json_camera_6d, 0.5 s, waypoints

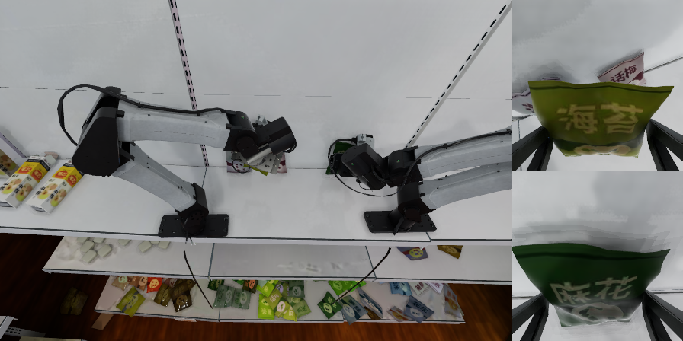R 302 -38 768, -8 -33 94, 99 8 11, 90. L 9 -43 692, 9 -1 100, 94 32 -9, 86. Camera 617, 2 -67 -74
{"right": {"position": [0.302, -0.038, 0.768], "rotation": [0.109, -0.940, -0.322, 0.991, 0.078, 0.107], "gripper": 0.090}, "left": {"position": [0.009, -0.043, 0.692], "rotation": [0.320, -0.946, -0.044, 0.942, 0.323, -0.085], "gripper": 0.086}}

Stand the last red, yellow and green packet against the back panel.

{"right": {"position": [0.304, -0.038, 0.769], "rotation": [0.106, -0.939, -0.328, 0.992, 0.079, 0.096], "gripper": 0.087}, "left": {"position": [0.009, -0.043, 0.692], "rotation": [0.327, -0.944, -0.037, 0.941, 0.329, -0.081], "gripper": 0.082}}
